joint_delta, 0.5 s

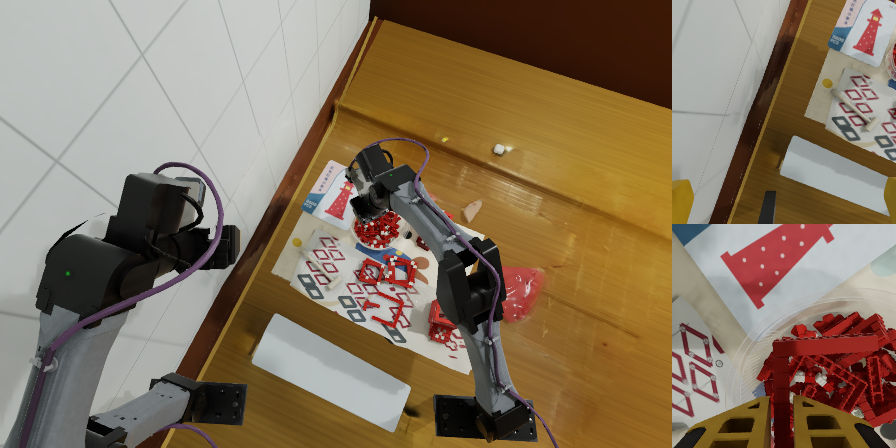R joints 28 143 120 -55 -8 -2, 460 -39 107, 14 22 -97, 53 -84 -12, 7. L joints -16 77 99 -84 -7 -15, 270 252 409, 48 -1 -88, 0 -100 1, 93. Camera 75 21 997, 36 1 -93, 5 -100 1

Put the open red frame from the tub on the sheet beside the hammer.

R589381295630533388495
